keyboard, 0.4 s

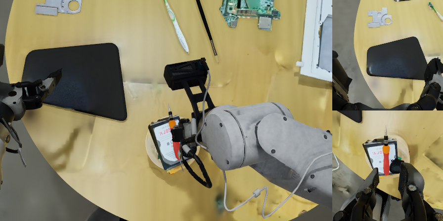R 40 710 51, -30 95 12, 93 26 24, 32. L -255 641 159, 11 59 80, 99 1 -14, 120. Camera 851, 0 99 12, 100 0 0

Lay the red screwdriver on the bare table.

R> a10 f4 s6 k3 q1 j1 x1
